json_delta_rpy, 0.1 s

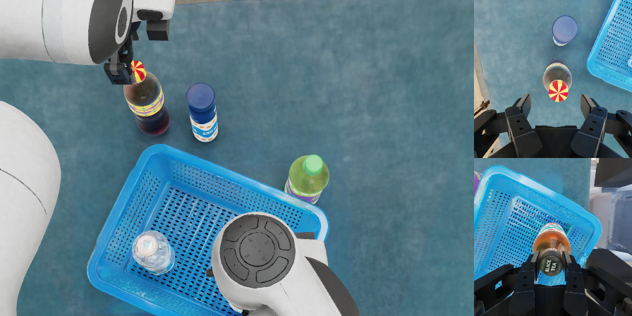R 286 9 220, 0 0 -100, -100 -3 0, 28. L 625 185 276, 0 0 -100, -100 4 0, 64. Camera 206 28 1081, 30 0 -95, -2 -100 0

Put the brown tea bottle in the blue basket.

{"right": {"position": {"x": 0.1, "y": 0.0, "z": -3.1}, "grip": 0.00}}
